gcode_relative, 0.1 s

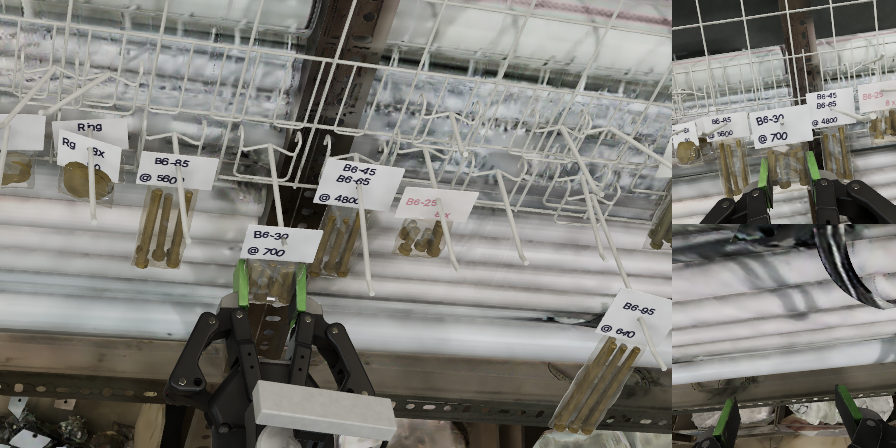R 352 -542 679, 82 2 -57, 1 -100 -2, 88. L 276 3 832, 97 -2 24, -2 -100 -1, 34. Camera -273 186 1454, 68 -26 -69, -12 -96 25

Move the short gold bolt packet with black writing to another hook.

T2 G91 G1 X6.3 Y0.4 Z-0.3 A0.0 B0.0 C0.0 S0.0
